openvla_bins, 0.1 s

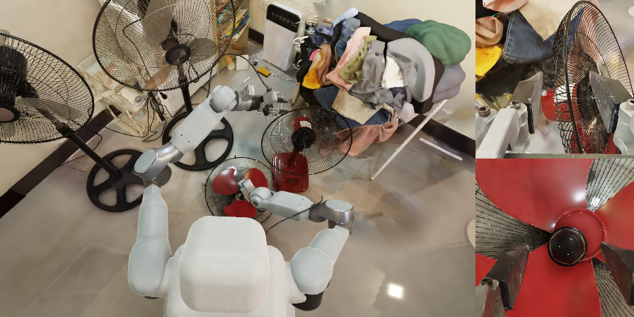R 18 192 1446, -31 4 95, 79 -55 28, 64. L 207 -220 1066, 89 0 45, 12 96 -23, 41. Camera 1505, 1 -44 -90

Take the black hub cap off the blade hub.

127 127 128 128 128 128 162 131 128 129 128 129 129 103
